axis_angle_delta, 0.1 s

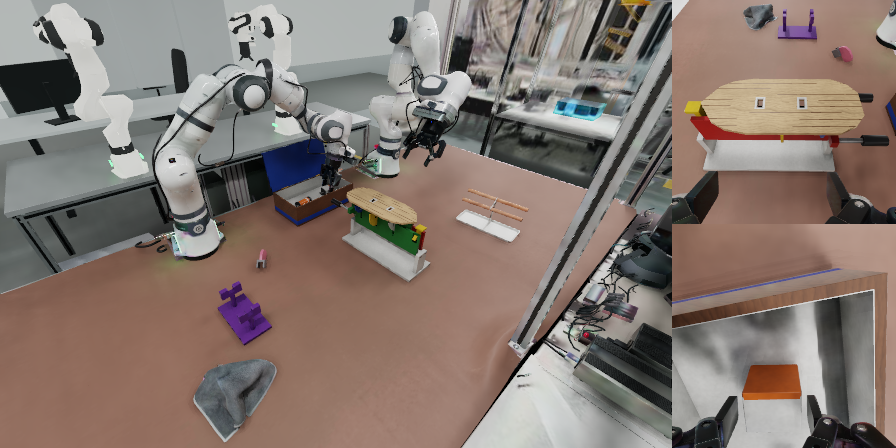R 25 74 73, -3 -28 -96, 99 -12 0, 59. L 418 174 311, 5 -69 -72, -100 -8 0, 85. Camera 1050 -716 775, -63 52 -58, 64 77 0

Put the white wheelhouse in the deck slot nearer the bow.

right position: 0.0 0.3 -0.7; rotation: 0.95 -0.31 -0.09 1.0; gripper: 5.9
left position: 0.0 0.0 0.0; rotation: 0.92 -0.37 -0.08 0.1; gripper: 8.5
